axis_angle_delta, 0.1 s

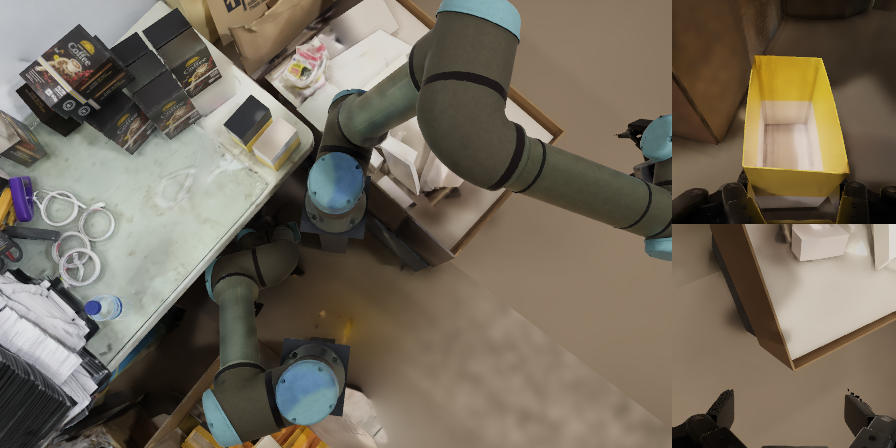R -613 -359 186, 13 -35 -93, 51 -78 36, 88. L 314 116 -647, 19 63 -75, 96 -28 0, 59. Camera -33 43 1172, 2 -17 -99, -99 -13 0

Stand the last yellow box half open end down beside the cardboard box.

left gripper: 7.2
